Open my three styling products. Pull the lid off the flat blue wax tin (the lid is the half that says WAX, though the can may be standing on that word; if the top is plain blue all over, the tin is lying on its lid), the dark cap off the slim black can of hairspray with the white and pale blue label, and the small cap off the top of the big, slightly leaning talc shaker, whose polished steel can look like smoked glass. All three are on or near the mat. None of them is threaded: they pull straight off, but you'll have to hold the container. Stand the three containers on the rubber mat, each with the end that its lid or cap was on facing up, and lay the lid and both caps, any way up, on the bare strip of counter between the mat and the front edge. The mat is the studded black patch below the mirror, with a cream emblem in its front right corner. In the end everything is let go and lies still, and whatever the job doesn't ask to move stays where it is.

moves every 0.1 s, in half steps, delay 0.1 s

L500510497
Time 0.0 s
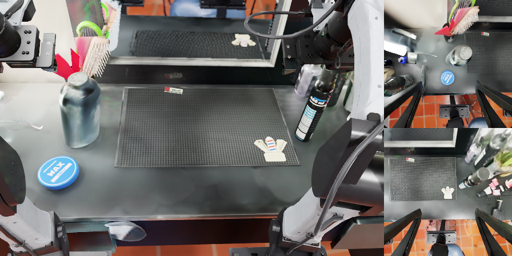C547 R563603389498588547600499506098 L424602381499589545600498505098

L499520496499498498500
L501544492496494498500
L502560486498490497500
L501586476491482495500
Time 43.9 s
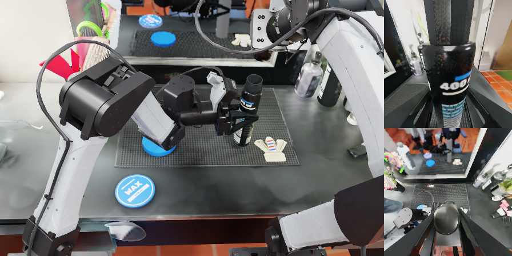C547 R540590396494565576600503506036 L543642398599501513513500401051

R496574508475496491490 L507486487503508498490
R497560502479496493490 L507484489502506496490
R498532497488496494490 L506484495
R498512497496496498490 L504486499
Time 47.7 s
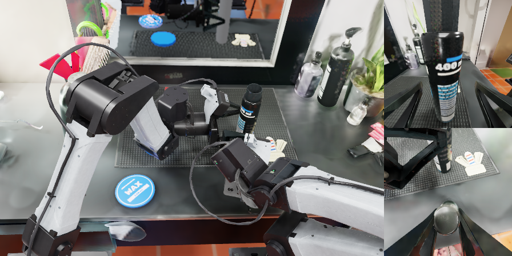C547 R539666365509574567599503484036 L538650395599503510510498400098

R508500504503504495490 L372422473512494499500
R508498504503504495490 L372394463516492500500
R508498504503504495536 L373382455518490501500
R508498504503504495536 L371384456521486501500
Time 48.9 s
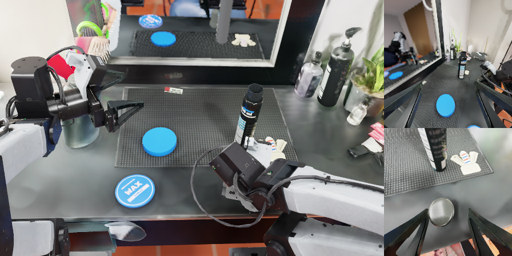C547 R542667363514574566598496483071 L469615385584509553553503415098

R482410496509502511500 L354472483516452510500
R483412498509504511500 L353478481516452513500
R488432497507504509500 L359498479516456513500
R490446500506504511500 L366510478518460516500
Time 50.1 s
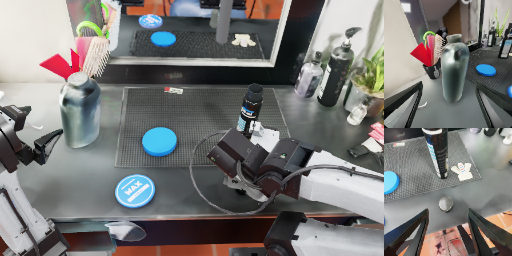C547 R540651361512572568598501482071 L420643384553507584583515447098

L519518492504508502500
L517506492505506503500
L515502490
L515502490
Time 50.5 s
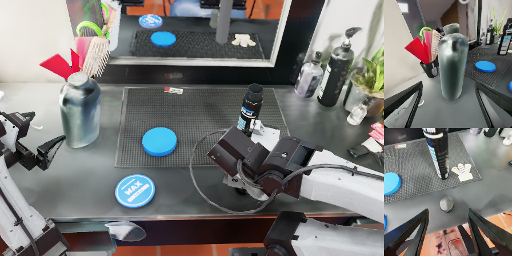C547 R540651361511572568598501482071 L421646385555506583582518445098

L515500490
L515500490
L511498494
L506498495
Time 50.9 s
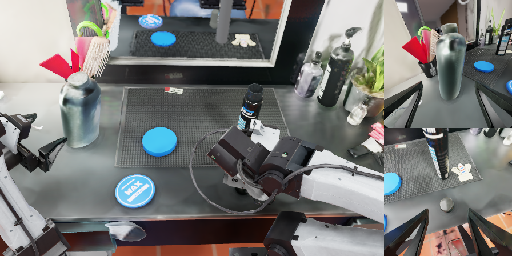C547 R540650361511572568598501482071 L422647384556506583581517444098

L503496498
hold
hold
hold
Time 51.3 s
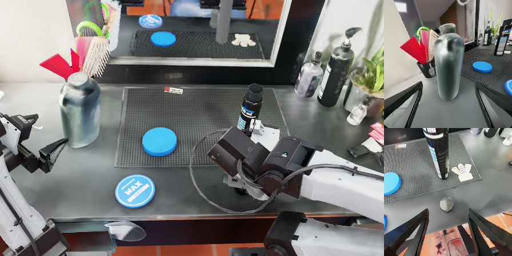C547 R540650361511572568598501482071 L423647383557506582581516443098

hold
hold
hold
hold
hold
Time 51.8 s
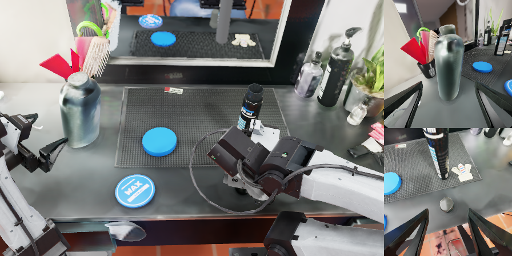C547 R540651361511572568598501482071 L423646383556506582581517443098

hold
L502502503
L505502506
L515504519498496497500
L521512530493492495500
L529522546486490486500
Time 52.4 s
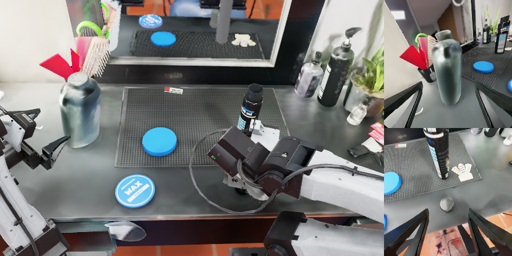C547 R540651361511572568598501482071 L426644385558504581578525443098

L527522560486486486500
L524522570487486487500
L520520574489484489500
L507514571492484493500
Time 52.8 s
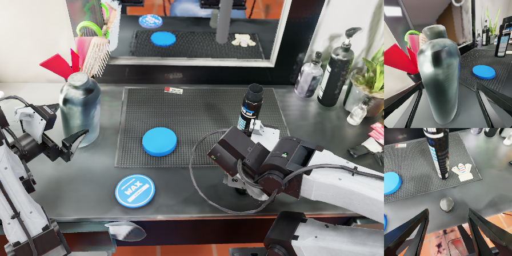C547 R540651361511572568598501482071 L434646392559505580578520441098

L503508566496484495500
L498508555498486497500
L496510547498488497500
L490508533496490498500
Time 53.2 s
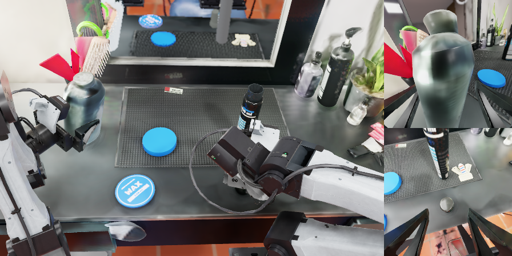C547 R540651361511572568598501482071 L438647400557505582580518443098

L489508524497492500500
L488506520499494498500
L490504516
L490506516
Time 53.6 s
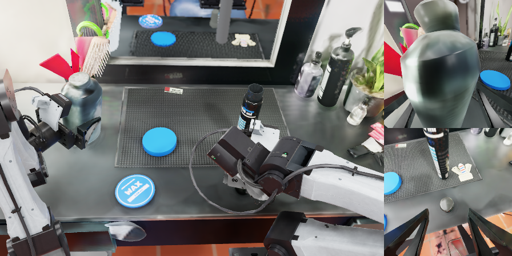C547 R540651361511572568598501482071 L438647401555505583581517445098

L490506516
L490504513
L493500508
L497500505
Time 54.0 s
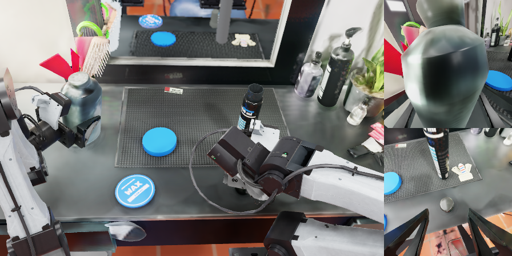C547 R540651361511572568598501482071 L437648402555505583582516445098

hold
hold
hold
hold
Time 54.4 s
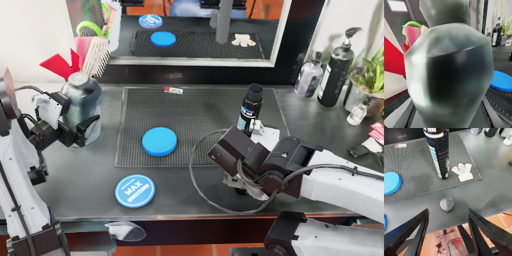C547 R540651361511572568598501482071 L437648403554505584583516446098

L500500500500500500460
L500500500500500500460
L500500500500500500460
L500500500500500500460
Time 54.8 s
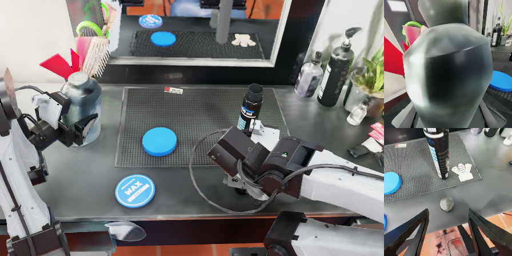C547 R540651361511572568598501482071 L437648403554505584583516446085

L500500500500500500460
L500490500
L500478500
R493492501495496497510 L508458501501502502490
R487484503489490493510 L518440501502506503490
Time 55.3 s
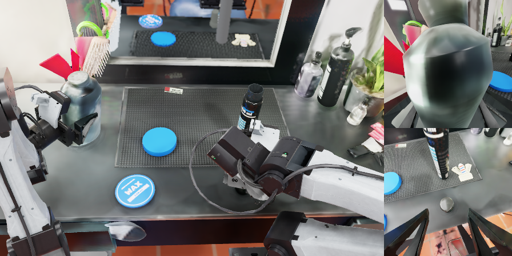C547 R540650361511573568598501483073 L437647403554507584583515446085

R467464513476476489505 L551438510508514504490
R454450519465462484500 L577438521515522506490
R429432536455440485500 L606448531515530506490
R413426545448422485500 L620454536511532504490
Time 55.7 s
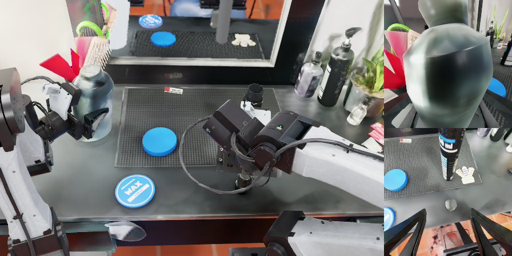C547 R535642364509579560600494492080 L447644405561509578578512438085

R406426559449408494500 L629452544512532503490
R402430567454400503500 L628458550511530501490
R409432579467396513500 L626468554508526501490
R412434589477394523500 L623472556506524501490
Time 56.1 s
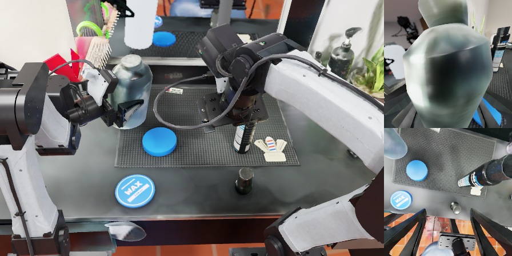C547 R524629375498591541597491525080 L467639411575507566564515425085

R429438597489394529500 L620470558507520499490
R438440605498394537500 L617466561509518498490
R454442610512398541500 L600470556507512499490
R465446614523400545500 L585474550506508498490
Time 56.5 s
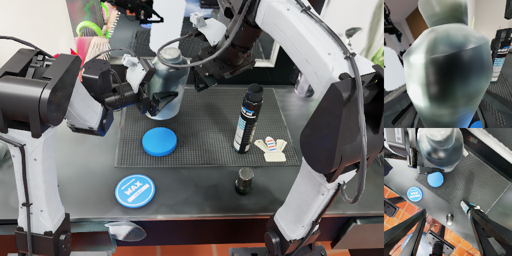C547 R516617394473593526577504564080 L490639419585508553552515416085

R478456601532412544500 L552492538509504498490
R485464591536422543500 L531510529509500498490
R474490567530438535500 L511516517506498498490
R461512554526452530500 L504506512506498498490
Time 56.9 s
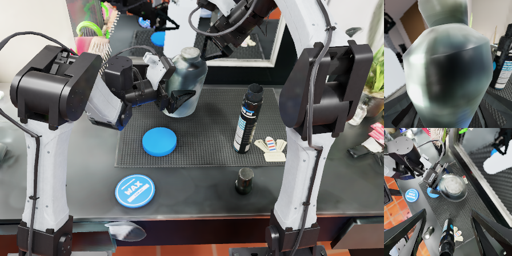C547 R515610414447582521544505589080 L502641425587508549547515413085

R443536534514468522500 L502484509509500498490
R438554521505480516500 L502472509510500497490
R442566507493490511500 L503472508510502497490
R443566496488492507500 L503472508510502497490
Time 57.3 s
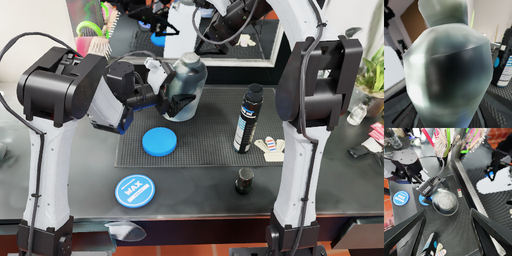C547 R510611423436573523528494596080 L502646426586509549548513413085

R456552496488496507500 L502472506509502498490
R466548496487500506500 L502470506509502498490
R478540495488500504500 L501474504509502498490
R485534494488500504500 L501478502507502499490
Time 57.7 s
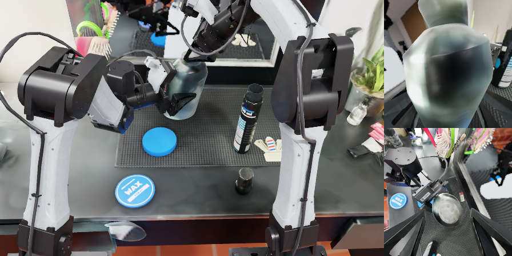C547 R503617424434572521525494597080 L502645426587508550548514414085

R488528494490500503500 L500484500
R489526496490500503500 L499486498
R491526495490500503500 L499486498
R491526495490500503500 L499488498
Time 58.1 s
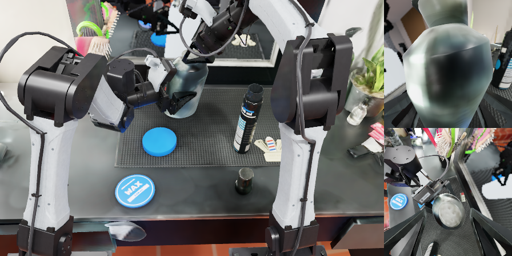C547 R503618424434572521525495597080 L502644427587507549548515413085

R491522495491498505500 L498488501
R492514496492498503500 L498488501
R493508498 L498488501
R496502498 L498490501
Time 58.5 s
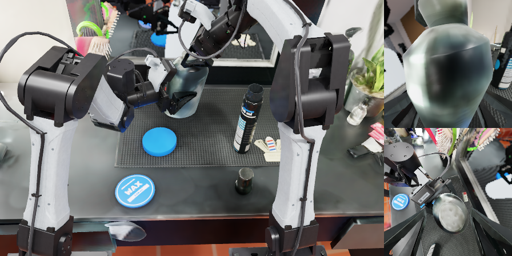C547 R502621424434573518526499597080 L502644427587507549547515413085

L500490500
L500494500
hold
hold
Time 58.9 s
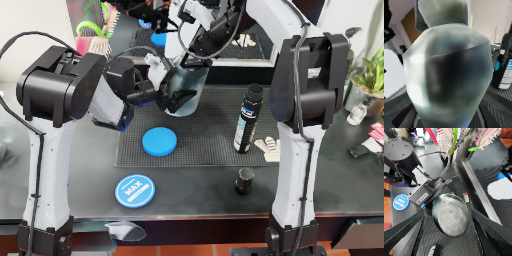C547 R502621423433572517525500597080 L502642426587506549547517413085

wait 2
R507506505
R515512509
R515510509
R509508505
R509504505503500500460
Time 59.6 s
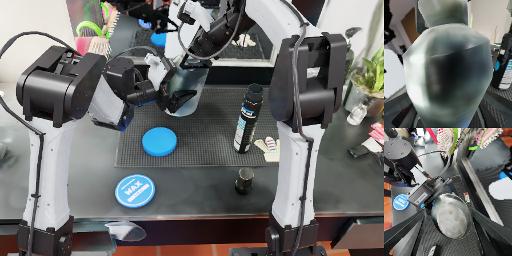C547 R501622424433572516525501597080 L502642426587506549547517413085

R511502504503500500460
R511504504503500500460
R507504499502498499460
R506504501502500499460
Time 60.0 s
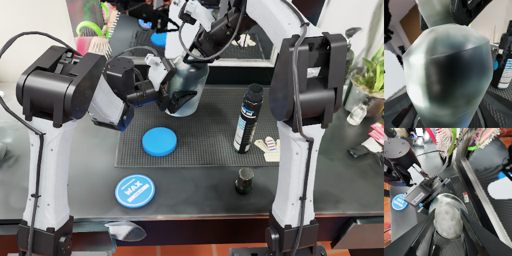C547 R502622424433572517525500597041 L503642426588506548546517413085

R506502501502500499460
R506502501502500499460
R506496501
R504492499
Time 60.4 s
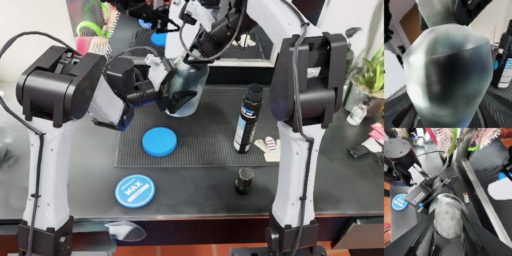C547 R502622424432572517524500597041 L503643426588506548546517413085

R504482499
R504472499
R504456502
R499444506 L497502502
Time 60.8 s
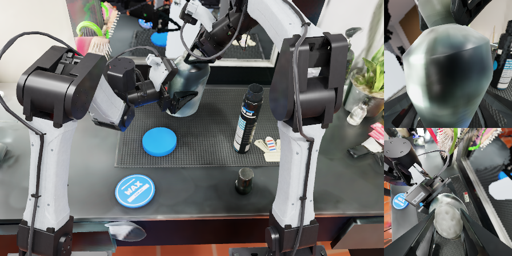C547 R503622424433572516524501597041 L504642426588506547545518413085

R498434507 L494506505
R498426507507502502490 L492514503
R498420507508502504490 L494522502
R497412505511502504490 L491528502495496504490
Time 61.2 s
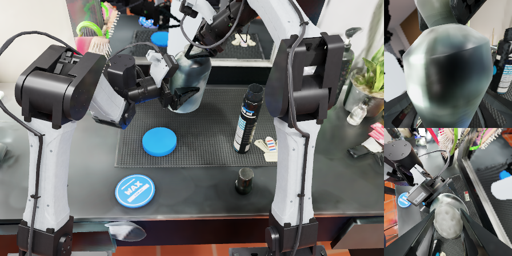C547 R503618424434574514523503597041 L504639426588503547545518413085

R497414505514502504490 L491532502494496505490
R498412504518502506490 L493536501492496503490
R498438504515502506490 L495526497
R498472504505502503490 L507512489
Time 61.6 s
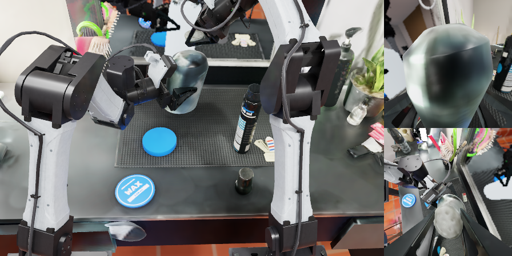C547 R503609423434574515523502597041 L502641427586505550549517414085

R499484506 L510498487503508500490
R499484506 L511492489504508499490
R498486507 L511492489503508500490
R499488506 L510494490502506499490
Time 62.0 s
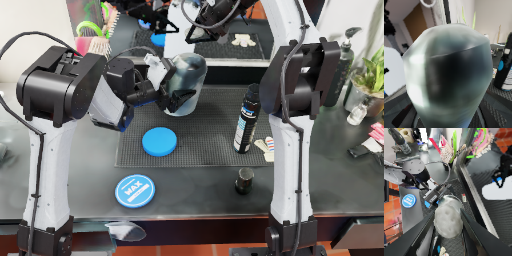C547 R503607423434573515523501597041 L502643428586507551550516415085

R498490504 L507496492
R500494503 L505496496
hold
hold
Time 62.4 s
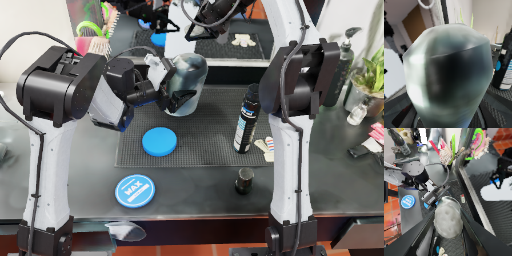C547 R503606424433572517523499597041 L502642427587506550548517414085

hold
hold
L500504500
L500510500
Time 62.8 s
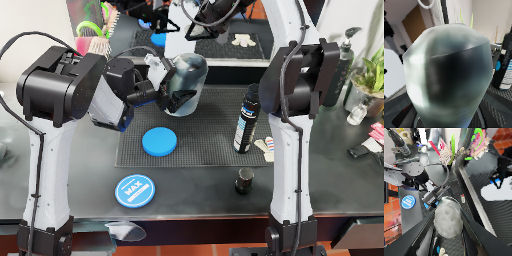C547 R503606424433572517524500597041 L502642427587506549548517414085

L500518500
L500532500
L500538500
L500538500
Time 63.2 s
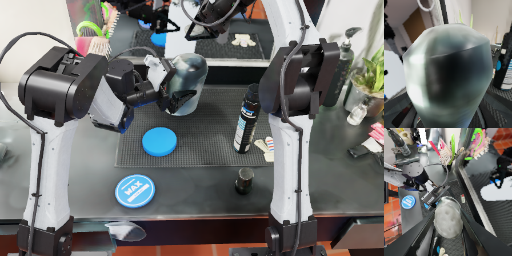C547 R503606424433572517524500597041 L502642427587504550548518414085

L500526500
L500518500
L500512500498500501515
L500512500498500501515
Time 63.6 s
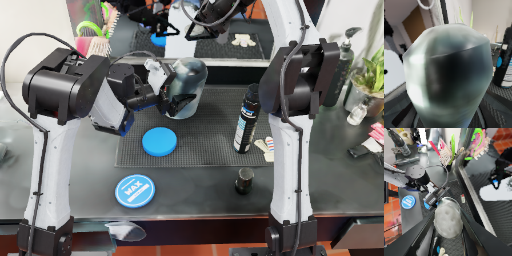C547 R503606424433572517524500597041 L502646427587505550548518414085

L500514500497500500513
L500518500
L500518500494500502500
L500518500494500502500
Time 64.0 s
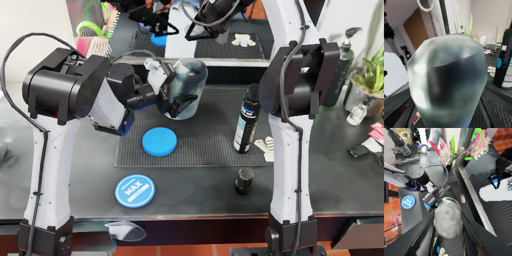C547 R503606424433572517524500597041 L502645427587503550548519414098

R497504492 L492518496
R492506483500496500490 L484514492
R483520455500490500490 L471512482
R472514428504484502490 L460508475
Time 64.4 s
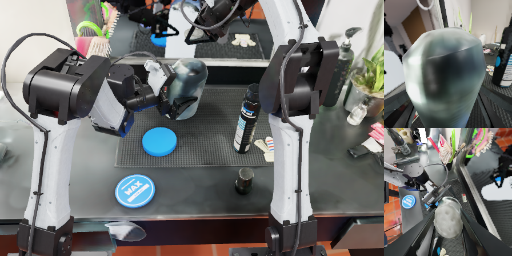C547 R503610424433573514524503597041 L502647426587505549547517414098

R468518391507480502490 L437496468
R460526368510474503490 L425482462
R468546359507474502490 L428470460507502499500
R478560362507474502490 L436460464510502500500
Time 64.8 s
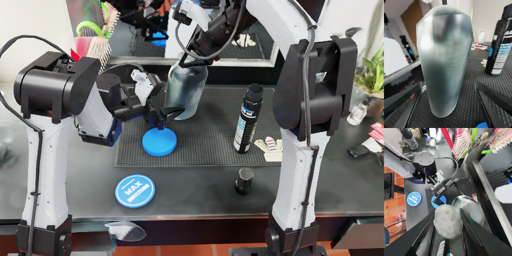C547 R499616412432573510518503598041 L494652421587509549548513413098

R489574366504476502490 L455462469510504500500
R496580368504478502490 L469464476511504501500
R504582372504480502490 L482468486513502500500
R510586377506482501490 L488468491513502500500
